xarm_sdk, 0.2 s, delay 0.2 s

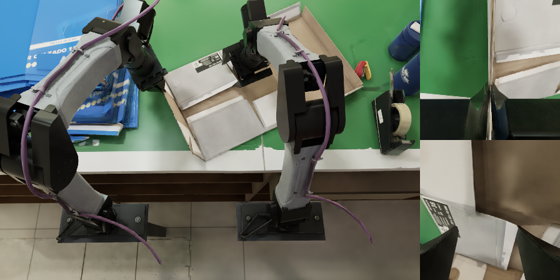R 417 -112 34, 25 13 -96, -87 -41 -28, 70. L 329 82 109, 24 -15 -96, 42 -88 24, 2. Camera -50 -43 796, 32 0 -95, -1 -100 0
right.set_servo_cartesian([416.8, -112.0, 34.3, -163.7, 0.4, -64.4])
right.set_gripper_position(681)
left.set_servo_cartesian([329.4, 81.9, 109.2, 166.0, -8.8, 27.5])
left.set_gripper_position(17)

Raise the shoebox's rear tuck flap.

right.set_servo_cartesian([438.4, -97.2, 62.6, -163.4, 0.3, -64.0])
right.set_gripper_position(679)
left.set_servo_cartesian([323.8, 81.5, 106.9, 166.6, -7.5, 26.6])
left.set_gripper_position(0)
